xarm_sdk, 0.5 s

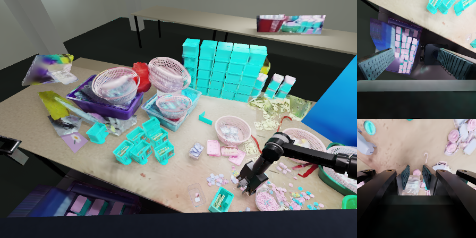R 389 -338 20, 0 0 -100, 91 42 0, 29. L 322 455 461, 1 -2 -100, 1 -100 2, 84. Base. Camera 108 -3 845, 69 -2 -72, -2 -100 0
right.set_servo_cartesian([389.0, -337.9, 20.0, -179.9, -0.1, 114.8])
right.set_gripper_position(288)
left.set_servo_cartesian([321.8, 454.6, 460.5, 179.0, -0.4, 0.6])
left.set_gripper_position(850)
base.move(0.0, 0.0, 0.0)

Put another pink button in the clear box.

right.set_servo_cartesian([390.9, -339.2, 17.0, -180.0, -0.1, 115.0])
right.set_gripper_position(305)
left.set_servo_cartesian([321.7, 454.6, 460.6, 179.0, -0.4, 0.6])
